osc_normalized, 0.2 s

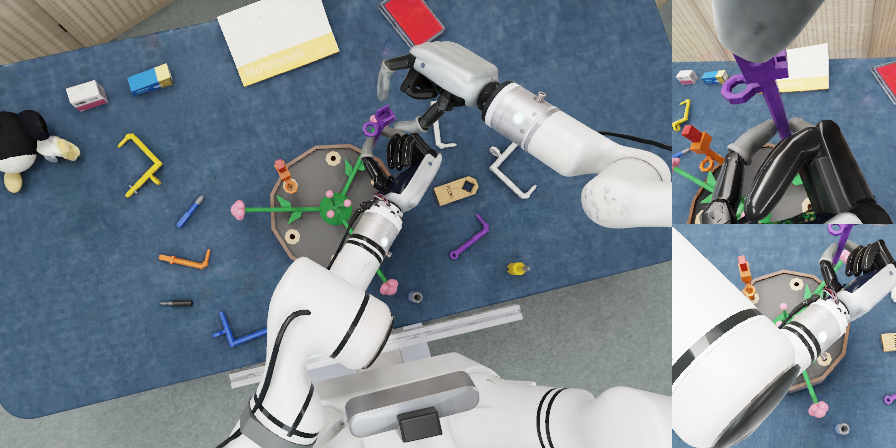R 426 -88 338, -23 85 -47, 97 25 -1, 35, tips -22 98 121, -38 128 139, -30 83 79, -44 83 63, -60 81 54. L 426 -73 235, 80 35 -49, 26 -94 -24, 11, tips 15 100 115, 42 112 137, 32 81 77, 43 81 61, 56 86 48. Camera 225 42 1008, 10 -2 -99, -24 -97 0

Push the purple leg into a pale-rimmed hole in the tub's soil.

[0.000, 0.038, 0.011, 0.014, 0.017, 0.008, 0.33, 0.000, 0.000, 0.000, 0.000, 0.000, 0.000, 0.000, 0.000, 0.000, 0.000, 0.000, 0.000, 0.000, 0.000, 0.000, 0.000, 0.000, 0.000, 0.000, 0.000, 0.000, 1.00, 0.000, 0.000, 0.000, 0.000, 0.000, 0.000, 0.000, 0.000, 0.000, 0.000, 0.000, 0.000, 0.000, 0.000, 0.000]
